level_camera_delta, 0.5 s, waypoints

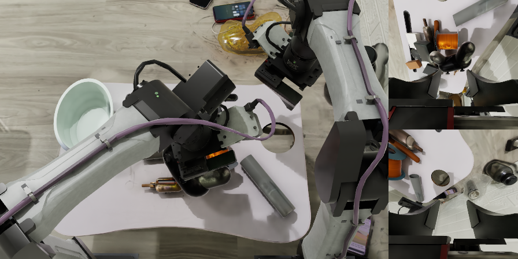R 189 693 366, -7 100 7, 65 -1 76, 73. L -31 684 229, 29 95 9, 24 2 -97, 70. Camera 833, -4 92 38, 100 5 0

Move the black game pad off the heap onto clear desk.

R500500499500500500501 L508493469498518499501
